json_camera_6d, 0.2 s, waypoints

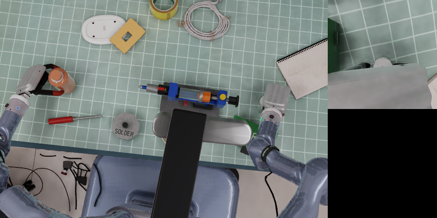R 348 -26 1400, -17 10 98, 33 -93 16, 50, tips -13 59 149, -28 122 146, -27 76 81, -46 82 80, -64 89 75. L -345 -93 1351, 91 -3 42, -11 -98 18, 62, tips 14 53 146, 28 131 144, 26 80 79, 43 82 74, 61 89 69. Camera 1386, 0 -18 -98
{"right": {"position": [0.348, -0.026, 1.400], "rotation": [-0.928, -0.351, -0.125, 0.331, -0.931, 0.156], "gripper": 0.050, "thumb": [-0.013, 0.059, 0.149], "index": [-0.028, 0.122, 0.146], "middle": [-0.027, 0.076, 0.081], "ring": [-0.046, 0.082, 0.080], "little": [-0.064, 0.089, 0.075]}, "left": {"position": [-0.345, -0.093, 1.351], "rotation": [-0.409, 0.212, 0.887, -0.113, -0.977, 0.182], "gripper": 0.062, "thumb": [0.014, 0.053, 0.146], "index": [0.028, 0.131, 0.144], "middle": [0.026, 0.080, 0.079], "ring": [0.043, 0.082, 0.074], "little": [0.061, 0.089, 0.069]}}

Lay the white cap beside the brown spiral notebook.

{"right": {"position": [0.348, -0.026, 1.400], "rotation": [-0.928, -0.350, -0.127, 0.331, -0.931, 0.154], "gripper": 0.058, "thumb": [-0.013, 0.058, 0.149], "index": [-0.028, 0.122, 0.146], "middle": [-0.027, 0.076, 0.081], "ring": [-0.046, 0.082, 0.080], "little": [-0.063, 0.089, 0.075]}, "left": {"position": [-0.346, -0.093, 1.351], "rotation": [-0.409, 0.211, 0.888, -0.113, -0.977, 0.180], "gripper": 0.098, "thumb": [0.014, 0.037, 0.146], "index": [0.026, 0.144, 0.144], "middle": [0.026, 0.080, 0.079], "ring": [0.043, 0.082, 0.074], "little": [0.061, 0.089, 0.069]}}
